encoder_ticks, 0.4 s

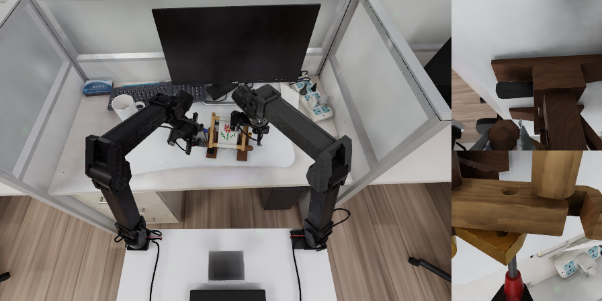R joints 35 107 101 -73 25 -49, 365 -140 127, 35 -25 -90, 92 -9 39, 12. L joints -23 104 86 -60 26 -109, 321 77 81, -5 -49 -87, 99 -11 0, 20. Camera -140 -10 833, 50 1 -87, 0 -100 -1
2444,3266,3199,1216,2335,1486,12,1791,3226,3028,1362,2345,803,20

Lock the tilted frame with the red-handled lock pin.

2451,3277,3213,1208,2338,1491,0,1791,3226,3028,1362,2345,803,7
